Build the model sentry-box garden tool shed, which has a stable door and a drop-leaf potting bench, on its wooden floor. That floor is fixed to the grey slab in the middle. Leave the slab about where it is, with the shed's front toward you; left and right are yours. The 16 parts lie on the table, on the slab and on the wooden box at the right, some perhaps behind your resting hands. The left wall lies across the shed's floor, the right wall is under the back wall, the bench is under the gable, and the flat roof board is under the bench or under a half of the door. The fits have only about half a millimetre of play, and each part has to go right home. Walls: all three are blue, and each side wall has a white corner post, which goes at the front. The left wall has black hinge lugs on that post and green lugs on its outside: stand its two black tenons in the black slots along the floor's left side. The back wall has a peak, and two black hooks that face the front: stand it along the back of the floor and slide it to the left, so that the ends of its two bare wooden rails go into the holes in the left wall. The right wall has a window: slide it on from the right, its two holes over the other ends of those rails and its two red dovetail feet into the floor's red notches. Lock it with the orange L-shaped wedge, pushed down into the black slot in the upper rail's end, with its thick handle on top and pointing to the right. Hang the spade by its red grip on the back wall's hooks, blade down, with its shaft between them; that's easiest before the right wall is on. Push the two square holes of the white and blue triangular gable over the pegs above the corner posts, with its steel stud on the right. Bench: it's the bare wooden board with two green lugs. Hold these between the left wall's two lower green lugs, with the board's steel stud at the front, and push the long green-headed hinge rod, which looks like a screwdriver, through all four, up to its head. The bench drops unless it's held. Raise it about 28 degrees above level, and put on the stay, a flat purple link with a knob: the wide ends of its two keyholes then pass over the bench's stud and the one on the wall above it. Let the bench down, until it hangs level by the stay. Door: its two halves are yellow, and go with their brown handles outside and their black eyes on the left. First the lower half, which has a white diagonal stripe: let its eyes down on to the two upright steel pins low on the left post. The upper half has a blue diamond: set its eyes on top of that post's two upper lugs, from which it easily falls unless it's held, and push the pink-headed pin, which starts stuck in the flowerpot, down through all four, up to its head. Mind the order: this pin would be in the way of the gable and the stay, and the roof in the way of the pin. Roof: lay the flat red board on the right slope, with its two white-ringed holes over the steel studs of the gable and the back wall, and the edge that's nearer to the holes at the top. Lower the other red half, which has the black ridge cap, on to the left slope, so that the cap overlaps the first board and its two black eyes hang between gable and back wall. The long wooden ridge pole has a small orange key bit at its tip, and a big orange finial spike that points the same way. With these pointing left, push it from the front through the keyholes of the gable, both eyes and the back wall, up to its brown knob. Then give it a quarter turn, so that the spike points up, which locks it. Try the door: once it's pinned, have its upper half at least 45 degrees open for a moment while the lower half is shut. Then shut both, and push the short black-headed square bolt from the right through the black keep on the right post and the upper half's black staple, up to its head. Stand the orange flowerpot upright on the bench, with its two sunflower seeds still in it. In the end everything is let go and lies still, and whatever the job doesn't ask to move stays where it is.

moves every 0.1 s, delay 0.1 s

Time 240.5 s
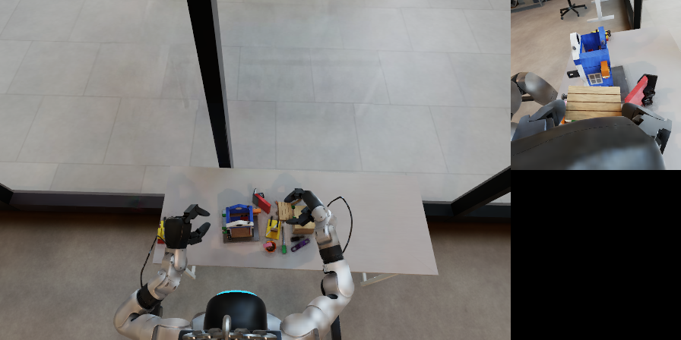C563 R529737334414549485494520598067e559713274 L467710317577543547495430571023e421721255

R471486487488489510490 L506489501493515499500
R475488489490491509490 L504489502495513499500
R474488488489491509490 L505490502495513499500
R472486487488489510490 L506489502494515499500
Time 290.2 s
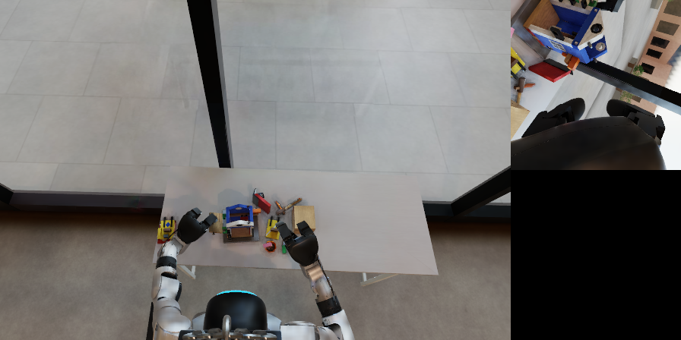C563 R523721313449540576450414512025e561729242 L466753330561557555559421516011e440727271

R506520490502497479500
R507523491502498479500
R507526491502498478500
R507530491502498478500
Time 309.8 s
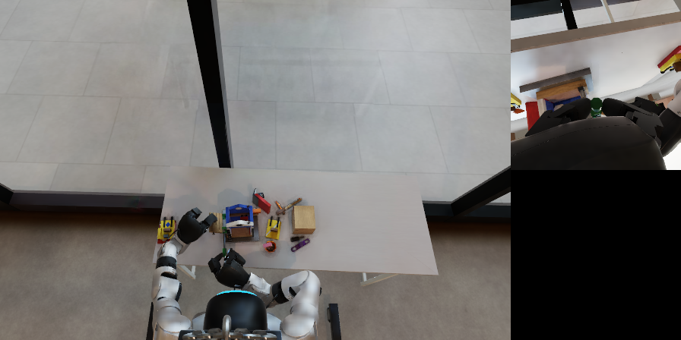C563 R479757301480557579404473495012e538728275 L466752331562557555559421515011e440727271

R500499510
R499499510
R499499510
R499499510
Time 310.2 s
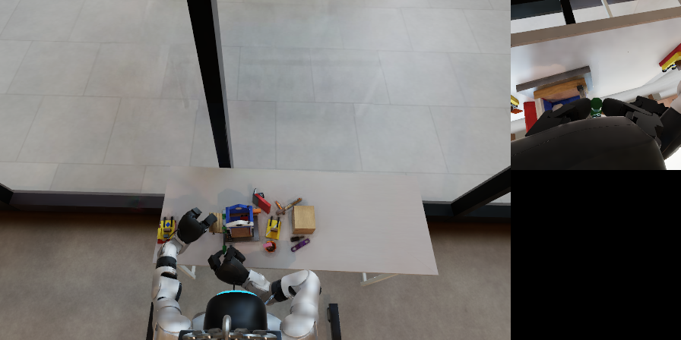C563 R479757303479557579404473495012e538727276 L466753331561557555559421516011e440727271

R499499510
R499499510
R500499511
R500499511
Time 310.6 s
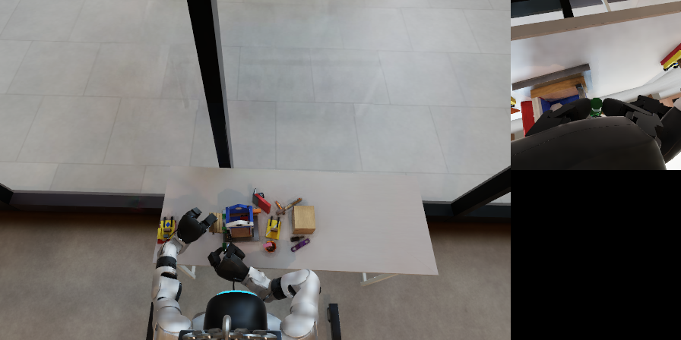C563 R479757306479557579404473494012e538727276 L466753331561557555559421516011e440727271

R499499510
R500499509
R500499509
R500499507
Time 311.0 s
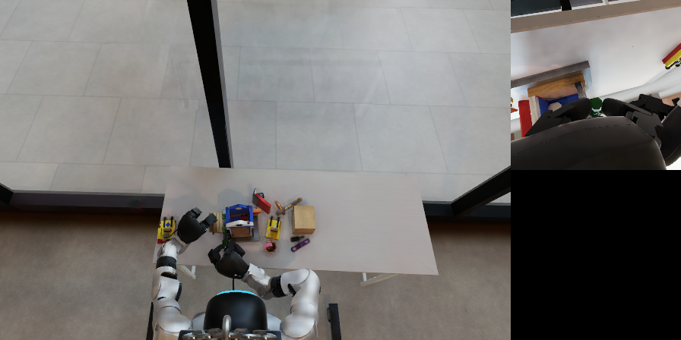C563 R479757308479557579404473494012e538727277 L466753331561557555559421516011e440727271

R500499505
R501499504
R500499503
R500499503
R501499503
R501499503
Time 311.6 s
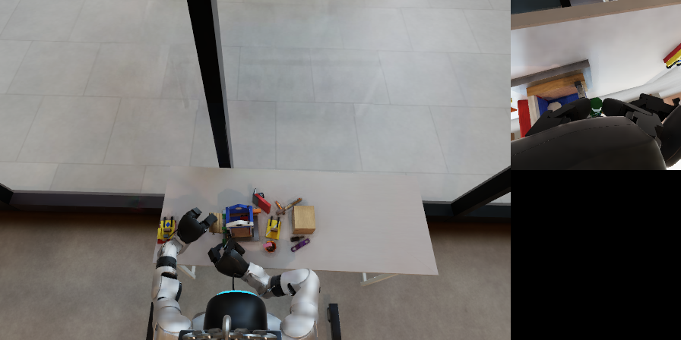C563 R478757309479557579404473494012e537727277 L466753331561557555559421516011e440727271

R500499502
hold
hold
hold
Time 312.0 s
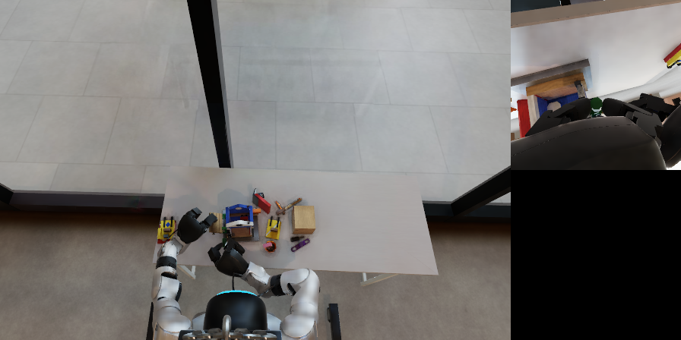C563 R478757309480557580404473494012e537727277 L466753331562557555559421516011e440727271

hold
R500499500500500499492 L500501500500500499514
R500498500499500498492 L500501500500500499506
hold
R498499497
R499500498
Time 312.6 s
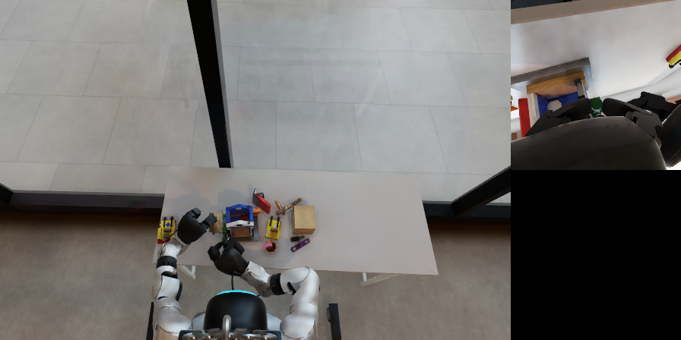C563 R478757310481558579403474496012e537726278 L466753330562556555559421516012e441727271

hold
R499500500
R499500502
R499500504
R499500507
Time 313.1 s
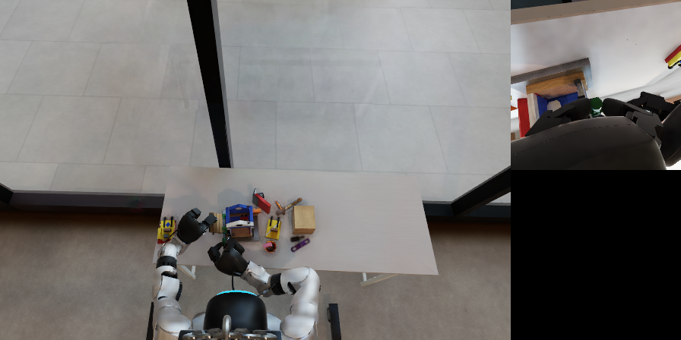C563 R478757309480558579403475495012e537726278 L466753330562556555559421516012e441727271

R500500509
R500500510
R500500510
R500500510
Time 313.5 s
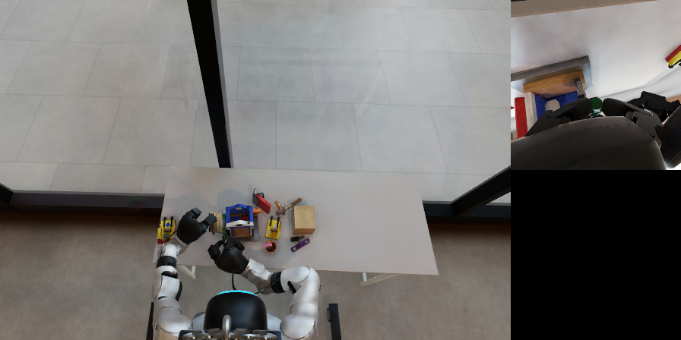C563 R478757311480558579403475494012e537726278 L466753331562556555559420516012e441727271

R500500510
R500500509
R500500507
R500500505
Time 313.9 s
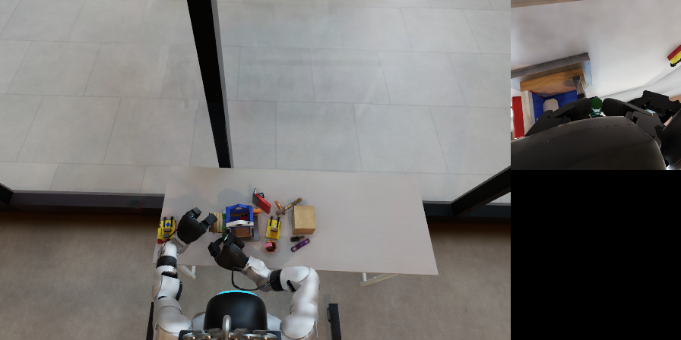C563 R478757313480558579403475494012e537725278 L466753331562556555559420515012e441727271

R500500504
R500500503
R500500503
R500500503
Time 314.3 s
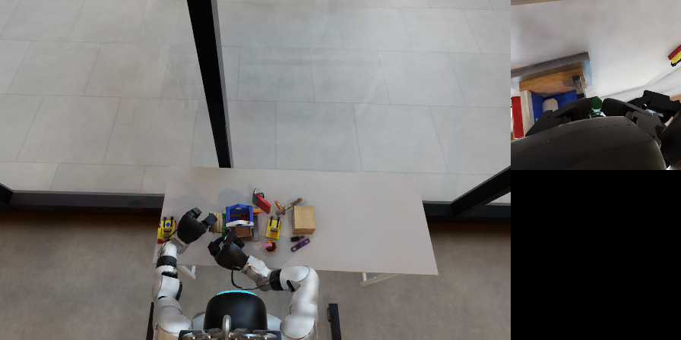C563 R478757314480558579403475494012e537725278 L466753331562556555559420515012e441727271

R501500502
R501499502
hold
R501499501500500500519
R501499500500500500519
R500499499500500500516
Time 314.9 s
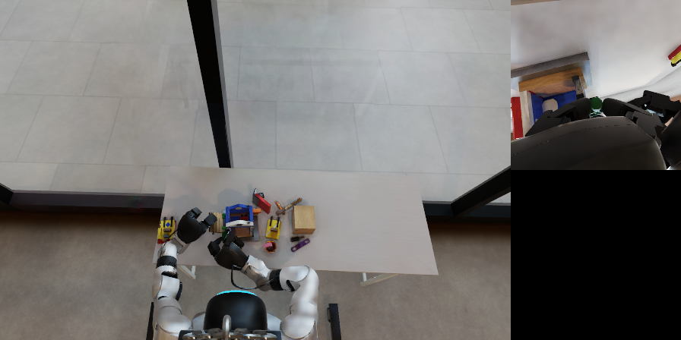C563 R478757314480558579403475494014e537725278 L466753331562556555559420515012e441727271

R500501498499500500510
R500501498499500500508
R500501498500500500506
R501500495500500500505
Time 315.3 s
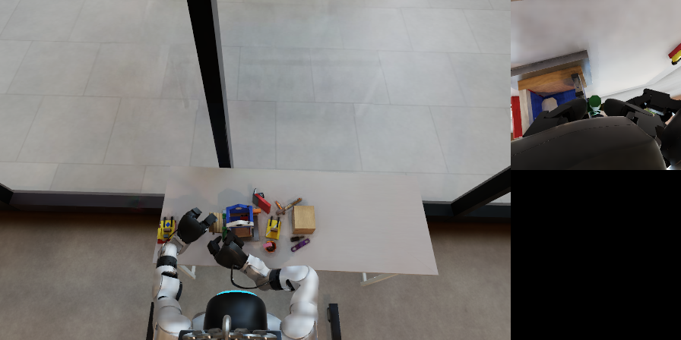C563 R478757314480558579403474495021e537725279 L466753331562556555559420515012e441727271

R502499492500500500505
R502498488
R504499488
R504499490
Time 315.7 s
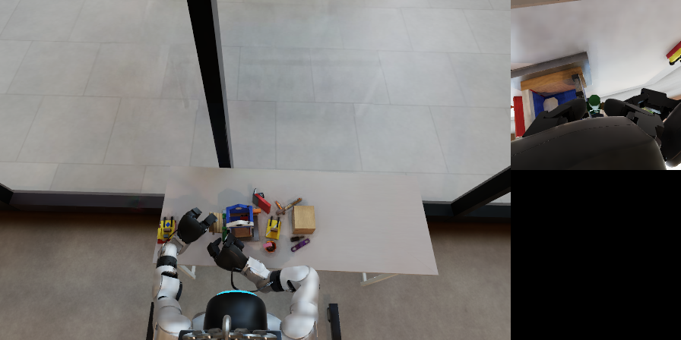C563 R478756312480558579404474495022e537725278 L466753331562556555559420516012e441727271

R503499490
R503499490
R503499490
R503499491
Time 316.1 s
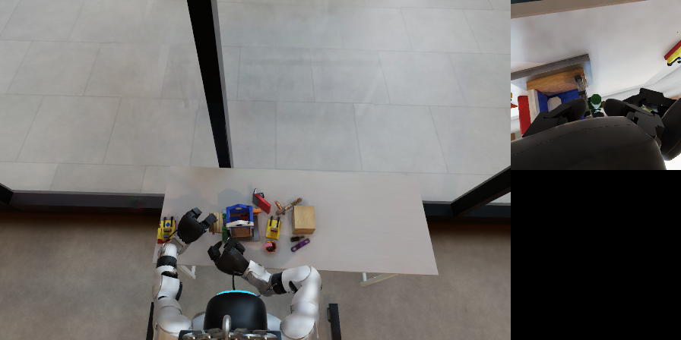C563 R479755309480558579404474495022e538725278 L466753331562556555559420516012e441727271

R503499494
R502500496
R501501498
hold
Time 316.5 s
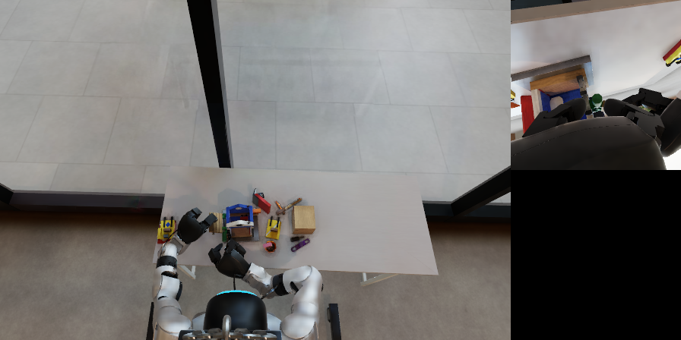C563 R479755308480558579404474495022e539725278 L466753331562556555559420516012e441727271

hold
R501501498
hold
hold
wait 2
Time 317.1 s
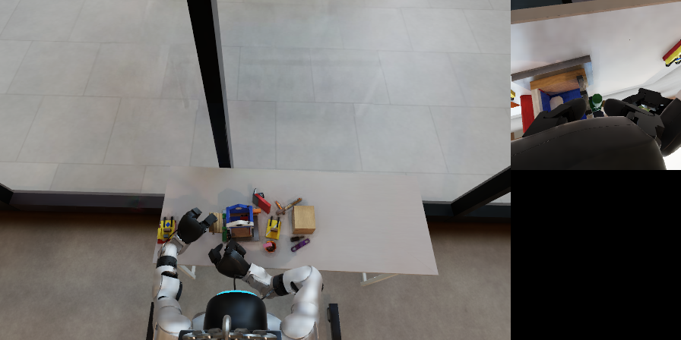C563 R480755307480558579404474494022e540725278 L466753331562556555559420516012e441727271

R512496495498503504510
R523491490496506509510
R532488487493510515509
R531487486492511518507
R531486488493512519505
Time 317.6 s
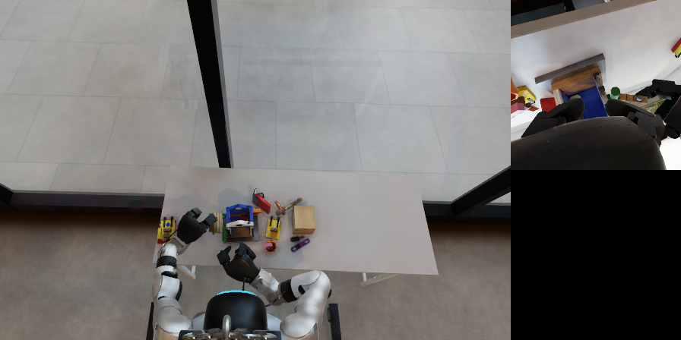C563 R488753304481561577407465505027e546725274 L466753331562556555559420516012e441727271

R531487490493513519505
R530489492492513519500e524506469
R530490493492513519500e523505466
R528489494493513519500
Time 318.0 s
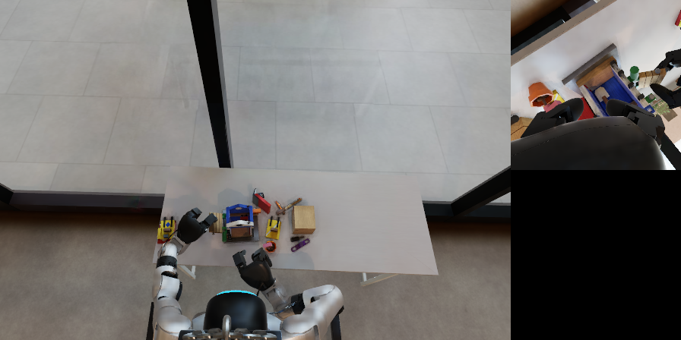C563 R500751300480564574419447524028e554727265 L466753331562556555559420516012e441727271

R525489495493512519500
R525492495492513518500
R526494496491514518500
R525495496491514518500
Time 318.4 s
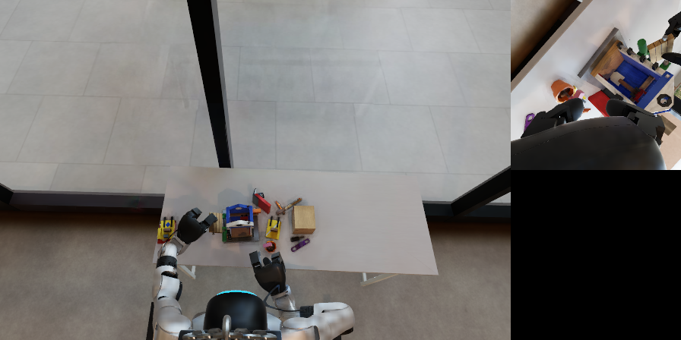C563 R510748297479566572437435542028e560727255 L466753331562556555559420516012e441727271

R525496496492514518500e510497470
R524496497492513518500e508497472
R523496498492513518500
R522496500493514518500
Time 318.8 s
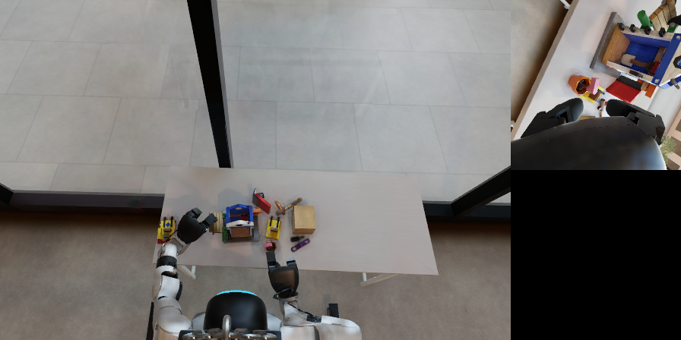C563 R519748296478569568460430558028e563727245 L466753331562556555559420516012e441727271

R521498500492515518500
R520499500492515517500
R519500500492515517500
R518501501492515517500
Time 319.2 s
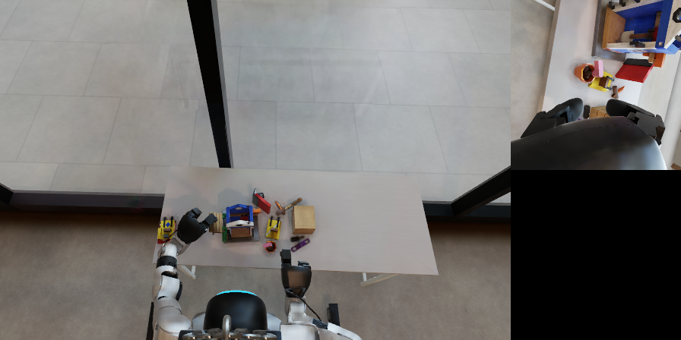C563 R527747295477571566485430570028e564726238 L466753331562556555559420516012e441727271

R518502502492515517500
R517503502492515517500
R517505502492516517500
R515506503491516517500
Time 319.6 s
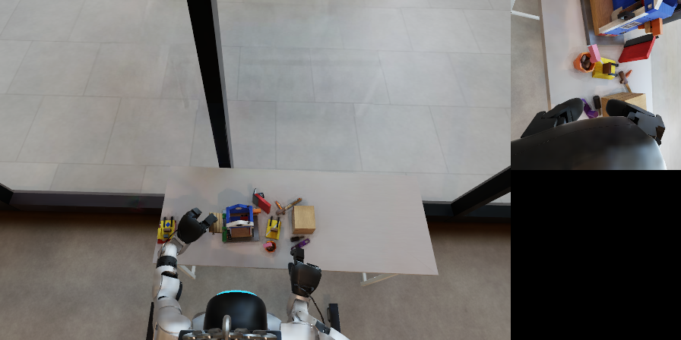C563 R534748296476573564512437576028e562727233 L466753331562556555559420516012e441727271

R515507504491516516500
R515509504491517515500
R515511504491517515500
R514512505491517515500
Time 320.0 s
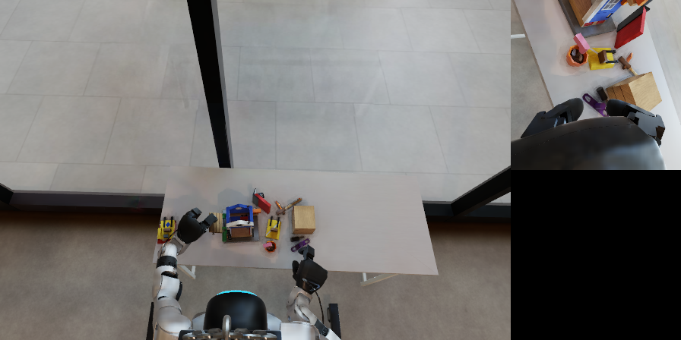C563 R539750298474574563539448576028e558731232 L466753331562556555559420516012e441727271

R514514507491517514500
R512516507491518514500
R511518508490518513500
R510519508490518513500
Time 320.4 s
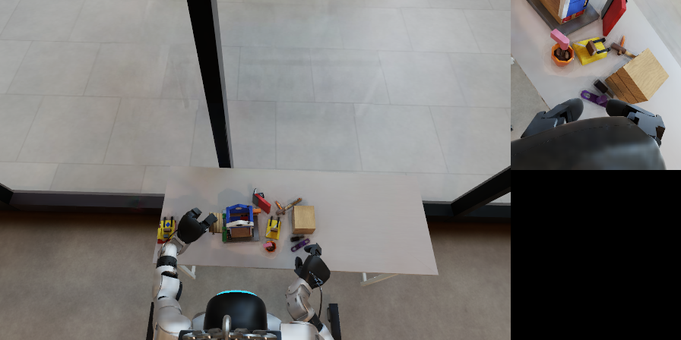C563 R543754302474574562562464569028e551736235 L466753331562556555559420516012e441727271

R509520509490518512500
R507521509491518512500
R505521509492516510500
R503518507493512508500
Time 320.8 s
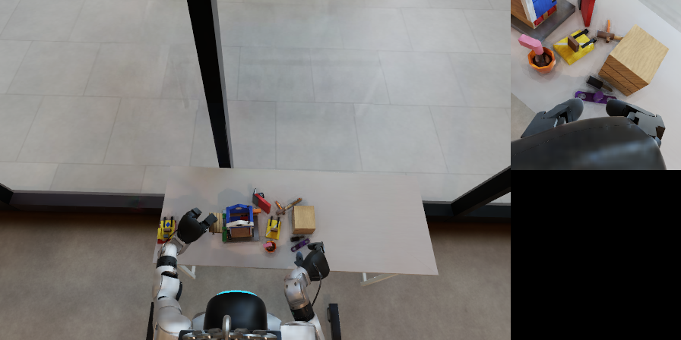C563 R546760306477576561580480556028e543740242 L466753331562556555559420516012e441727271

R501514505495508505500
R499511505497505503500
R496510505498503502500
R495508506499502502500
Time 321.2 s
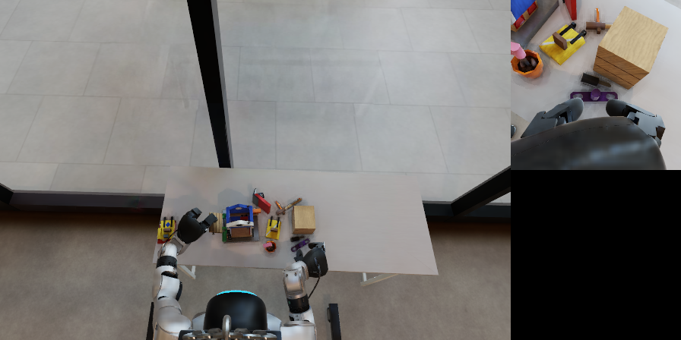C563 R547764308478578559587488548028e538742246 L466753331562556555559420516012e441727271

R495508505499502502500
R495507506
R495506505500501501500
R496503504
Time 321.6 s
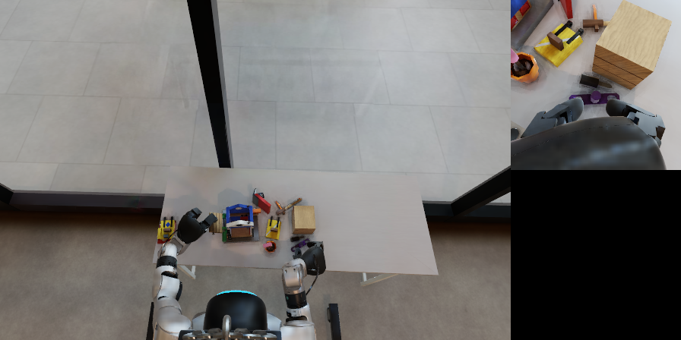C563 R546767310479578558589491545028e536742248 L466753331562556555559420516012e441727271

R496501502
R497500502
R497499502
R496499502
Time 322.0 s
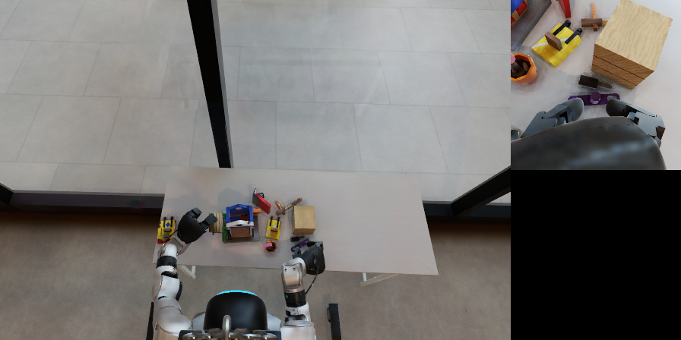C563 R546767310479578558589491544028e535742248 L466753331562556555559420516012e441727271

R496499501
R497499501
hold
hold
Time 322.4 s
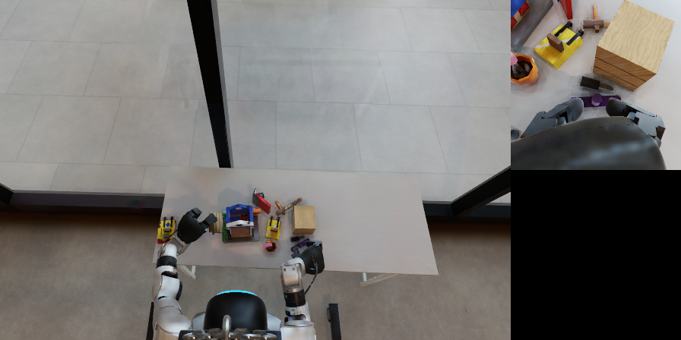C563 R545767310479578559589491545028e535742249 L466753331562556555559420516012e441727271

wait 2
R499503503
R499506506500499501500
R499508506
R499509504
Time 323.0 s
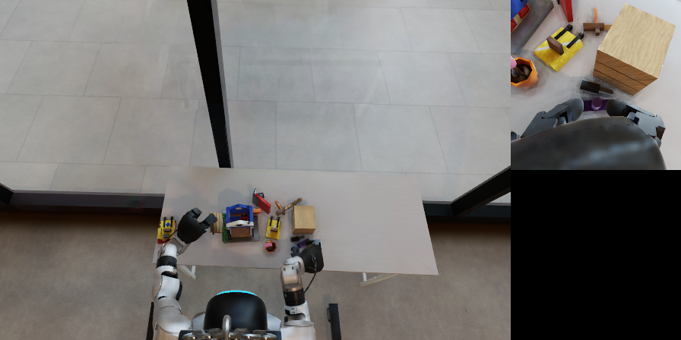C563 R545768312478578559589490545028e535742249 L466753331562556555559420516012e441727271

R499509504
R499508504499499501500
R499508504
R499508503
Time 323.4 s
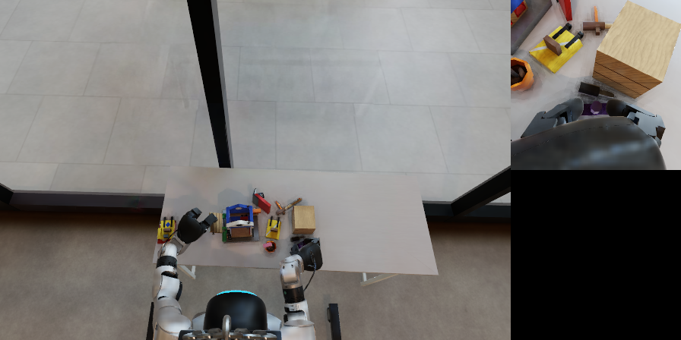C563 R544770314477578559588491546028e535742250 L466753331562556555559420516012e441727271

R500506502
R500504501
R500502500
hold
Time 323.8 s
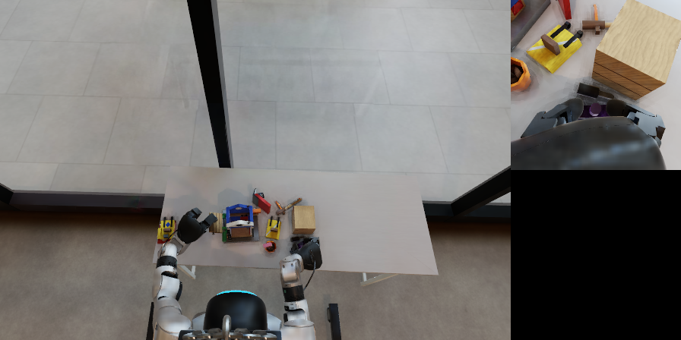C563 R544771314477578559588491546028e535741251 L466753331562556555559420516012e441727271

hold
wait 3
R500501499500500500470
R500500500500500500470
R500500500500500500480
